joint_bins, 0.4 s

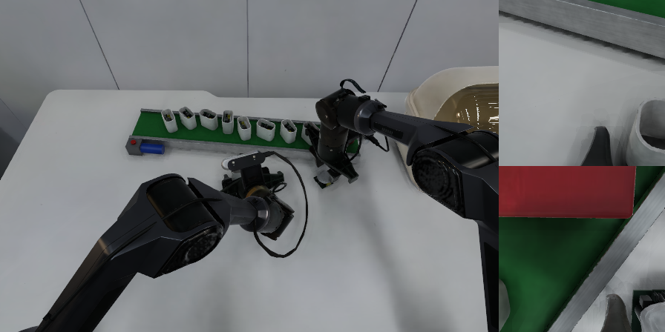R joints 23 135 -101 -12 60 90, 435 -163 29, 5 -11 -99, -87 -49 1, 46. L joints -52 143 -83 -96 -55 43, 427 53 19, 78 31 -54, 36 -93 -3, 62. Camera -13 33 677, 58 0 -82, -1 -100 0

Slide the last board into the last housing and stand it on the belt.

128 128 128 128 128 128 119 127 129 126 127 126 128 141
